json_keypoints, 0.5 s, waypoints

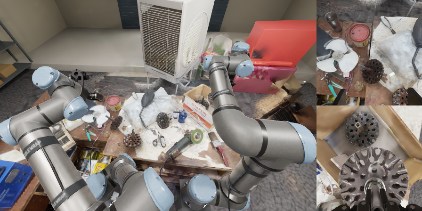R 547 -466 317, -1 0 -100, 0 -100 0, 16. L 375 312 419, 48 -1 -88, -2 -100 1, 87. Camera -126 -59 955, 65 2 -76, 1 -100 -1
{"right": {"points": [548.1, -466.8, 437.5, 546.9, -448.1, 317.6, 546.8, -484.3, 317.4]}, "left": {"points": [317.3, 313.4, 523.9, 374.3, 258.1, 419.3, 376.3, 365.2, 418.6]}}

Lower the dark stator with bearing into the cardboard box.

{"right": {"points": [552.1, -479.6, 428.8, 551.9, -468.8, 308.9, 551.9, -489.3, 308.8]}}
